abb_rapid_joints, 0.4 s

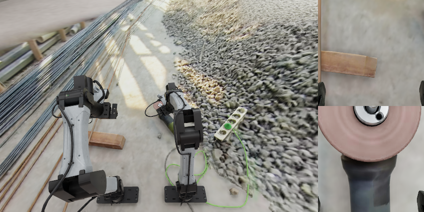R joints 6 114 91 -50 -9 -26, 441 -91 99, 27 19 -94, 55 -84 -1, 97. L joints 12 78 99 -84 6 11, 280 205 306, 46 -1 -89, -1 -100 1, 98. Camera -126 -58 821, 66 2 -75, 0 -100 -3
T_ROB_R: MoveAbsJ [6.3,114.0,91.1,-50.1,-9.0,-25.7], vmax, fine, tool0;
T_ROB_R: g_MoveTo 97.3;
T_ROB_L: MoveAbsJ [12.0,78.1,98.5,-83.7,6.4,11.3], vmax, fine, tool0;
T_ROB_L: g_MoveTo 98.0;

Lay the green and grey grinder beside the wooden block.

T_ROB_R: MoveAbsJ [6.6,118.5,88.5,-48.8,-6.0,-26.1], vmax, fine, tool0;
T_ROB_R: g_MoveTo 97.7;
T_ROB_L: g_MoveTo 98.2;
